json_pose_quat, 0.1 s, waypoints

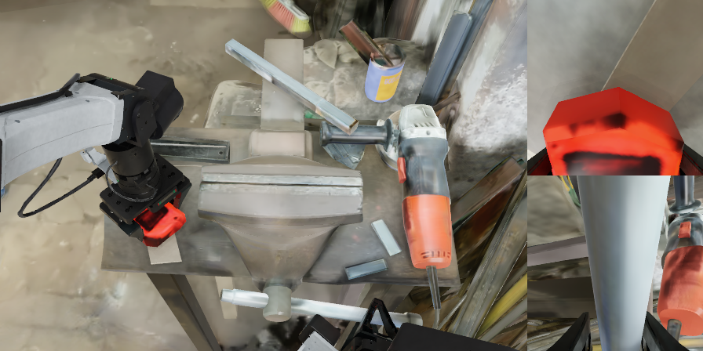R 253 -114 3, 97 -2 -25, 24 -27 93, 33. L 335 223 31, -7 -5 -100, 84 -54 -3, 69. Camera 3 -2 716, 54 9 -84, 17 -98 0
{"right": {"position": [0.253, -0.114, 0.003], "rotation": [0.376, 0.632, 0.475, 0.483], "gripper": 0.033}, "left": {"position": [0.335, 0.223, 0.031], "rotation": [0.007, 0.876, 0.479, -0.044], "gripper": 0.069}}

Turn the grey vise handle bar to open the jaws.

{"right": {"position": [0.254, -0.107, 0.005], "rotation": [0.339, 0.622, 0.508, 0.490], "gripper": 0.028}, "left": {"position": [0.349, 0.215, 0.072], "rotation": [0.015, 0.876, 0.482, -0.034], "gripper": 0.029}}
